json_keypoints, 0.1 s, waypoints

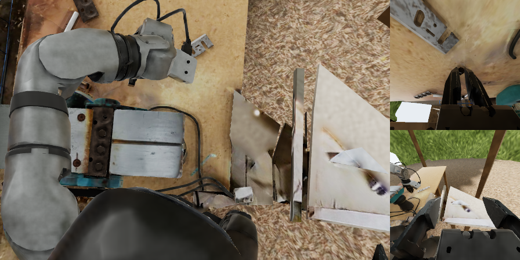R 167 -275 231, 88 40 -26, 40 -91 -4, 80. L 273 213 12, -8 24 -97, -96 -27 2, 11. Camera 108 10 761, 14 7 -99, 45 -89 0
{"right": {"points": [61.3, -322.8, 262.5, 146.5, -229.3, 232.9, 186.8, -320.5, 229.1]}, "left": {"points": [283.3, 184.5, 128.5, 258.3, 208.7, 12.6, 288.3, 217.0, 12.1]}}

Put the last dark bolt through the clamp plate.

{"right": {"points": [61.2, -322.8, 262.6, 146.5, -229.3, 232.9, 186.7, -320.5, 229.1]}, "left": {"points": [284.1, 183.9, 144.7, 264.8, 209.8, 28.7, 284.2, 214.9, 28.3]}}
